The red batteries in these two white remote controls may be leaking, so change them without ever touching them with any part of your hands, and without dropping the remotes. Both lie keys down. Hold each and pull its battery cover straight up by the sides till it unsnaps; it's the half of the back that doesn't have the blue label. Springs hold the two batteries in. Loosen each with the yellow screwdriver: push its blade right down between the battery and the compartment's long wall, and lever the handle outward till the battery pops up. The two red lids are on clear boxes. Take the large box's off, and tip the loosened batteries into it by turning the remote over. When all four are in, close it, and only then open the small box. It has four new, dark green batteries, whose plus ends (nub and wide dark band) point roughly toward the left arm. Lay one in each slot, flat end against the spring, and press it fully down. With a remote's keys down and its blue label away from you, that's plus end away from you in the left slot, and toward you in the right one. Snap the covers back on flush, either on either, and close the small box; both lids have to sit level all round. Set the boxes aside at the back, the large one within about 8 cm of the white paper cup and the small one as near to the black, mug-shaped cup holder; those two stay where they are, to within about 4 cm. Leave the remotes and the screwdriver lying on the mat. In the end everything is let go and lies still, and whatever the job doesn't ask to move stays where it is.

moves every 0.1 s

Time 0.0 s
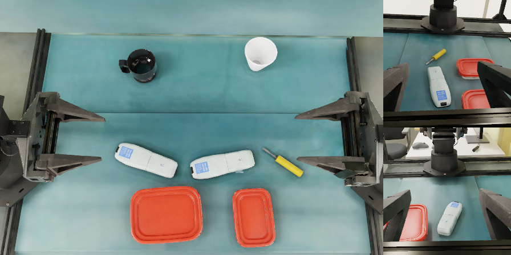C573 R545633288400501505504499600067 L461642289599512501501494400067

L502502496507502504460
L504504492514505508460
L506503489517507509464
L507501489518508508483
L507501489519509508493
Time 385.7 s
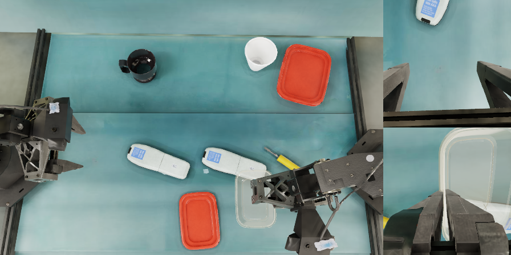C573 R544687269482598494402482502001 L444669291546589502503501400066

R479497537500513499500
R479498536500512499500
R479497536500512500500
R479497536500511500500
R480497535500510500500
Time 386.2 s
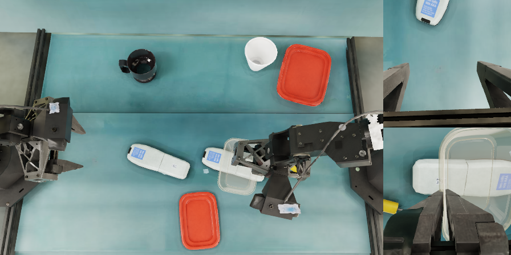C573 R536688286484599497403485520001 L444669291546589502503501400066

R479497536500510500500
R479496536500510500500
R479496535500509500500
R479496536500508501500
R478496537501508501500
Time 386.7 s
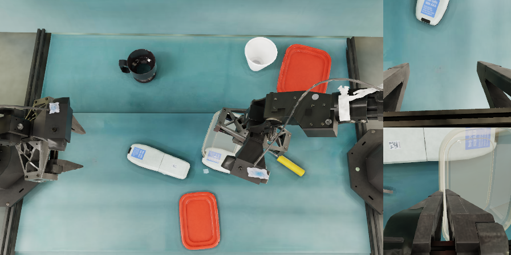C573 R528688301485599499407487534001 L444669291546589502503501400066

R479495537501508502500
R479495537501507502500
R478495538501507502500
R478495537501507503500
R479494537501506503500
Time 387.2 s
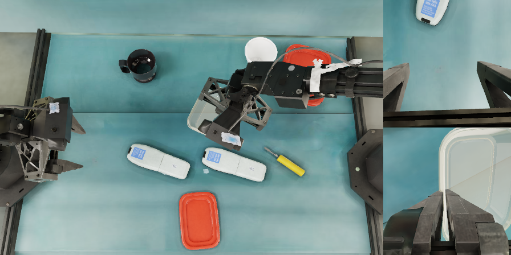C573 R520690317485599501412486545001 L444669291546589502503501400066

R478494538501505503500
R478493537501505503500
R477498535502504504500
R475502533502504505500
R477503529502503504500
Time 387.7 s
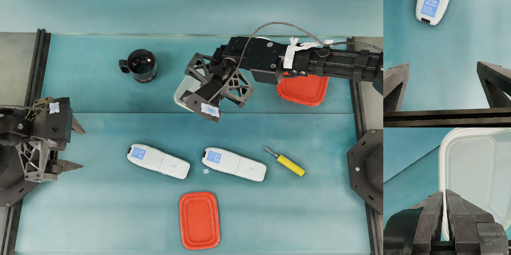C573 R512693332484599503415484551001 L444669291546589502503501400066

R471500524502501504500
R469497519502500504500
R469494514502500504500
R474493512501500503500
R483496507501500503500
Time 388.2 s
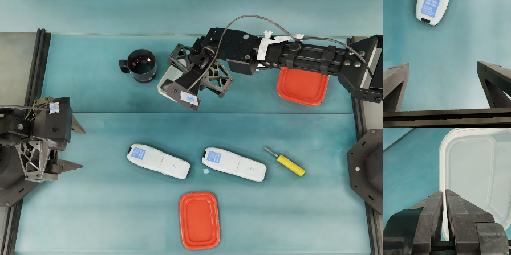C573 R501697339482598504416483551001 L444669291546589502503501400066

R490498504501500503500
R494499501502499503500
R495496501502499503500
R496496501
R498498500
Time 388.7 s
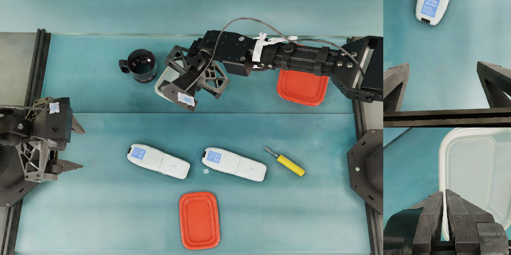C573 R499699340480598504416481551001 L444669291546589502503501400066

R499500500
R500501499
R501502499
R502502498
R503503498
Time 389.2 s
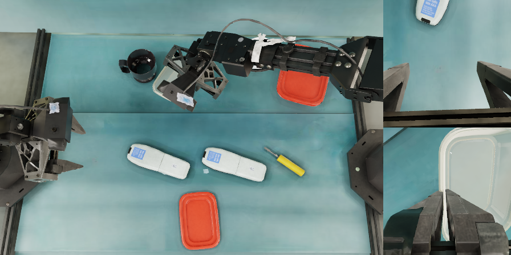C573 R498700341478597505417479551001 L444669291546589502503501400066

R502501498
R503500498
R503500498
R504501497
R504501497
R503500498
R503500499
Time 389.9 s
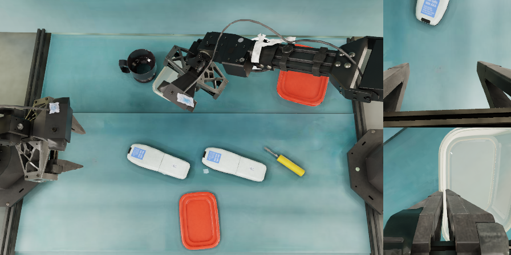C573 R498700341478597505417478551001 L444669291546589502503501400066

R503500498
R503500498
R503499499
R502498499
R501499498
R501498499
R501498499
R499497499
R500498500
hold
R499498499
R499498500
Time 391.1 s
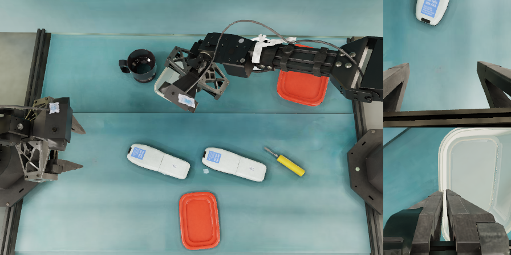C573 R499701340479598505416480551002 L444669291546589502503501400066

R499498500500500500520
R499498500500500500520
R497497501500500501514
R496497502
R496497502
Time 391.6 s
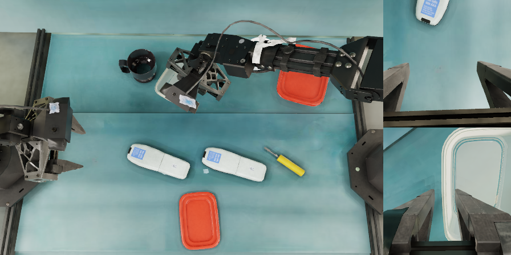C573 R500701340481598504416481551020 L444669291546589502503501400066

R496497502
R497498502
R497498501
R498499501
R498498502
hold
R500488499499500501500
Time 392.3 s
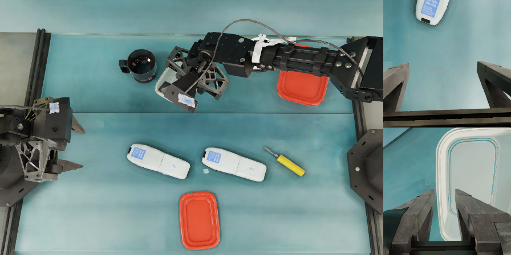C573 R499701340480598504416480551020 L444669291546589502503501400066

R501475497497499503500
R497466494491498507500
R492457495486497512500
R494468498490499509500
R497480502495501505500
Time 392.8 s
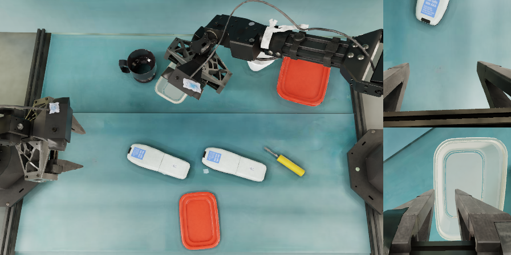C573 R498692338472596490416480551020 L444669291546589502503501400066

R499488500499500503500
R498490499
R499491499
R500491499
R500493500
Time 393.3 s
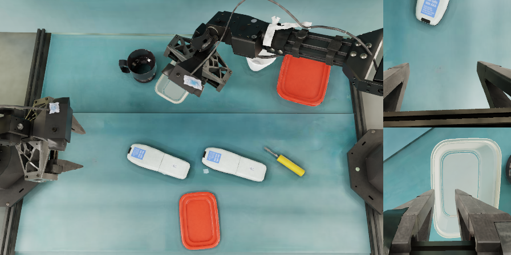C573 R497690338470595490416479551020 L444669291546589502503501400066

R500496500
hold
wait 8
R504501485499498498500
R507502470498496496500
R506502461498494496500
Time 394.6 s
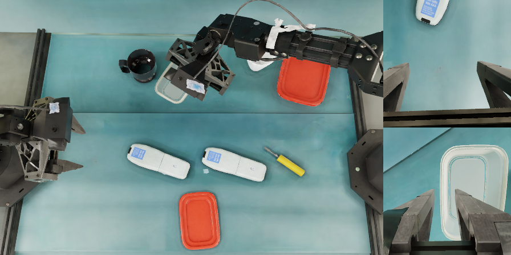C573 R499689333472595488415481549020 L444669291546589502503501400066

R505502455498493496500
R506502455498492496500
R508502458498493495500
R508503459498493495500
R509504457499493495500
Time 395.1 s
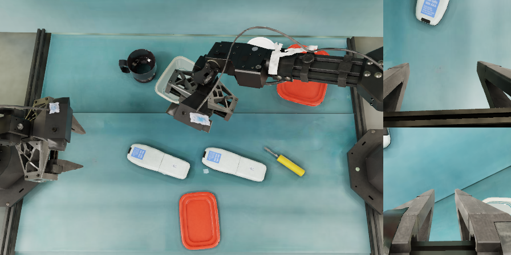C573 R501689315479596483409487539020 L444669291546589502503501400066

R508504459499493496500
R509504459499492496500
R509505458499492495500
R509504459499492496500
R509505458500492496500
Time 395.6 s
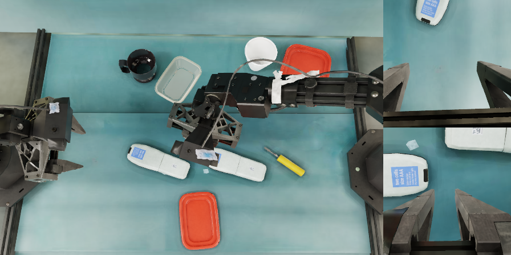C573 R504690297486597479404492528020 L444669291546589502503501400066

R509505458500491496500
R509505459500491496500
R510505460500491496500
R510505459500491496500
R509505459500491496500
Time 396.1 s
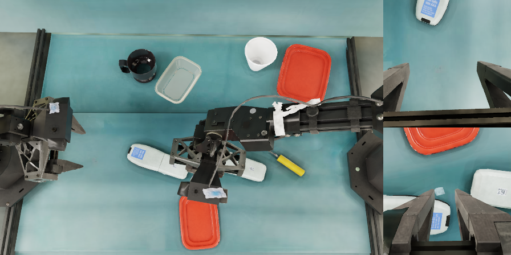C573 R507691280492597477401495515020 L444669291546589502503501400066

R509505459500490496500
R510505459501490497500
R509505463501491497500
R507506474501494497500
R506506479500495497500
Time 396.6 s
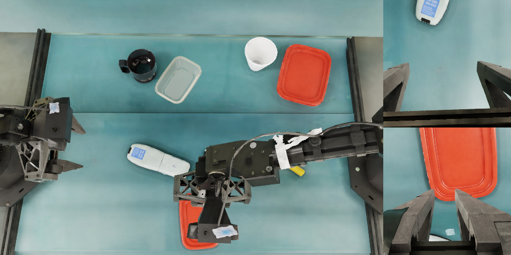C573 R510691265498597477400498502020 L444669291546589502503501400066

R504506482500496498500
R504506481501496498500
R503506481501496498500
R503507484501497498500
R501506488500498498500
